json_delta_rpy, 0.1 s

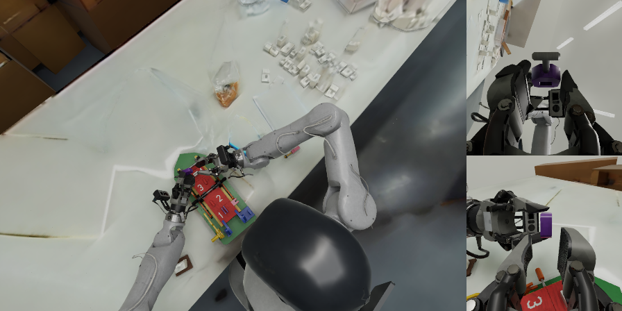R 471 -41 247, 52 84 15, 86 -51 -10, 28. L 490 13 242, 52 -85 9, 28 27 92, 29. Camera 209 44 1186, 20 -22 -95, -74 -68 0

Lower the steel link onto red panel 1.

{"right": {"position": {"x": 0.4, "y": 0.7, "z": -0.1}}, "left": {"grip": 0.00}}
